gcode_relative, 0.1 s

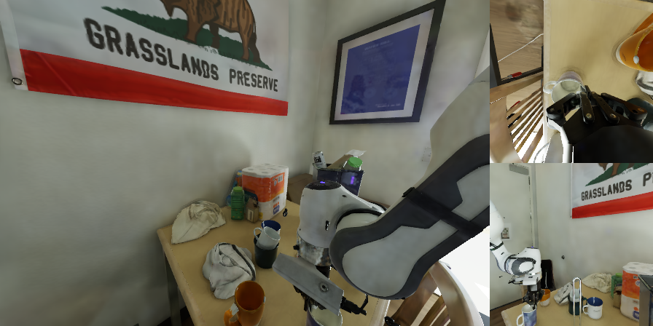R 491 168 87, -1 -1 -100, 99 16 -2, 6. Camera 344 507 544, 77 -60 -21, -61 -79 1

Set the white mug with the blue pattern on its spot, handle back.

G91 G1 X0.1 Y-0.4 Z-0.1 A0.0 B0.0 C0.0 S0.3
